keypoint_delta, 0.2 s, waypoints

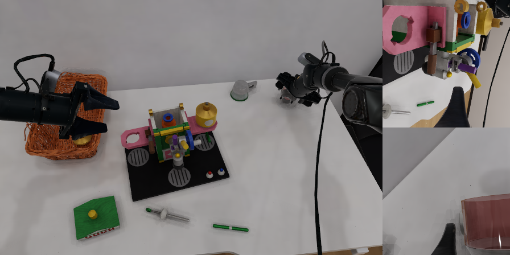R 332 654 638, 5 84 54, 83 27 -49, 71. L -180 451 370, 81 53 27, 50 -85 18, 66. Camera 695, 0 80 60, 100 0 0

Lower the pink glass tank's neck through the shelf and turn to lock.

R500507505499499499499500499 L500500500497504499502497502
